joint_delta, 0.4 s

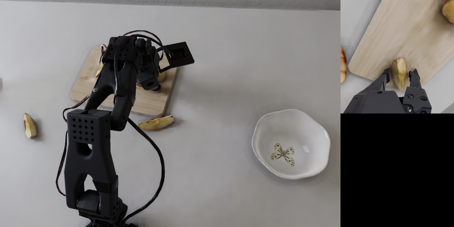R joints -7 46 -43 74 33, 303 34 24, 20 0 -98, 78 60 16, 32. Camera 27 -158 488, 40 25 -88, 30 -94 -13

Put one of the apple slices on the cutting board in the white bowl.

R502496506501501489
